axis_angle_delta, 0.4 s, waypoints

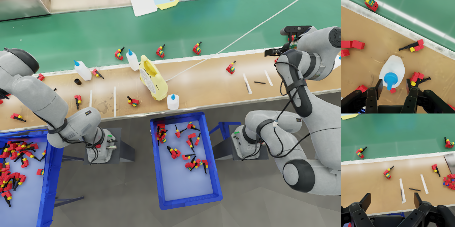R 347 -528 410, 48 1 -88, 0 -100 -1, 89. L 368 1023 189, 0 -1 -100, 52 -85 1, 52. Camera -221 25 1179, 32 -1 -95, -3 -100 0

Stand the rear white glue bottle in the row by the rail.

right gripper: 8.9
left position: 0.1 1.0 -1.2; rotation: 0.12 -0.06 -0.99 1.2; gripper: 5.2
